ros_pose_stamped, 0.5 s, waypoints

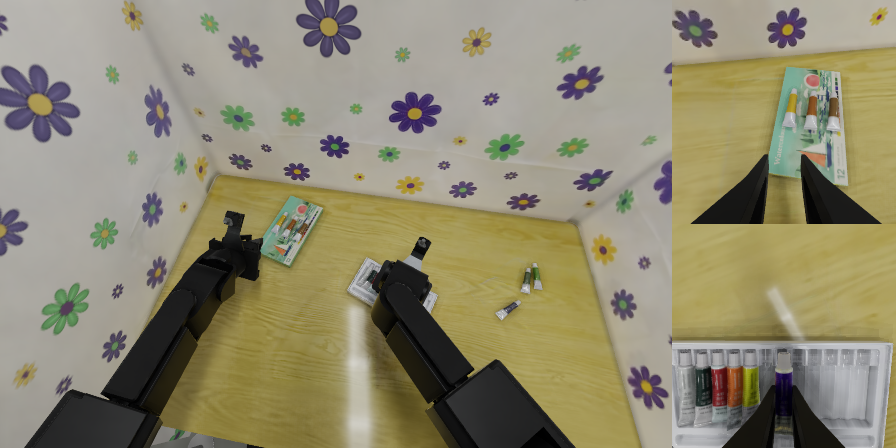R 431 -117 31, 25 -14 -96, -52 -86 -1, 12. L 520 203 93, 79 -23 -58, -29 -96 -1, 25. Base. Camera 214 28 678, 51 -1 -86, 0 -100 1
right_pose: {position: {x: 0.4312, y: -0.1170, z: 0.0312}, orientation: {x: 0.953, y: -0.266, z: 0.142, w: 0.036}}
right_gripper: {position: 0.0116}
left_pose: {position: {x: 0.5202, y: 0.2033, z: 0.0929}, orientation: {x: 0.878, y: -0.130, z: 0.457, w: 0.063}}
left_gripper: {position: 0.0246}
base: {forward: 0.0000, left: 0.0000, turn_left: 0.000}

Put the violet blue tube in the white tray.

right_pose: {position: {x: 0.4305, y: -0.1171, z: 0.0296}, orientation: {x: 0.953, y: -0.267, z: 0.141, w: 0.036}}
right_gripper: {position: 0.0233}
left_pose: {position: {x: 0.5202, y: 0.2033, z: 0.0929}, orientation: {x: 0.878, y: -0.130, z: 0.456, w: 0.064}}
left_gripper: {position: 0.0253}
